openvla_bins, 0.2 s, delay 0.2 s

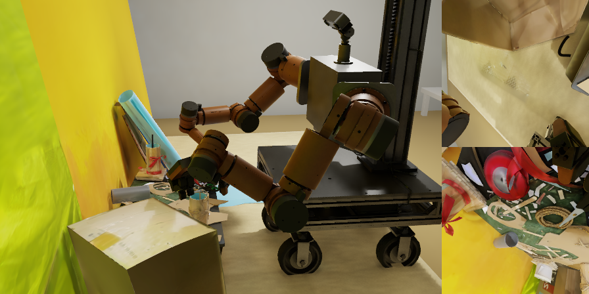R -56 157 2146, -60 78 -17, -43 -13 89, 97, tips -94 -63 158, -137 -164 150, -114 -185 147, -38 -90 42, -19 -109 35. L -40 172 1651, 54 84 4, -79 48 38, 151, tips -95 46 167, -181 205 114, -158 229 110, -37 91 42, -19 109 34. Camera 911, 0 -94 -34

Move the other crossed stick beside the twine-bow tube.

128 130 129 128 128 128 164 128 128 128 128 128 128 128 128 128 128 128 128 128 128 128 128 128 128 128 128 128 253 128 128 128 128 128 128 128 128 128 128 128 128 128 128 128
